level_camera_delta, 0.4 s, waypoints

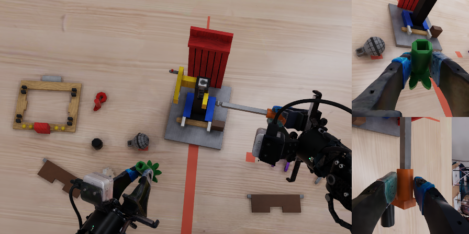R 176 783 278, -38 61 69, 14 -70 70, 16. L -58 822 185, 50 23 84, 83 -40 -38, 18. Camera 909, 0 94 33, 100 0 0

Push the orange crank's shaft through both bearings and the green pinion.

R500501500500500501484 L530470530482496452482
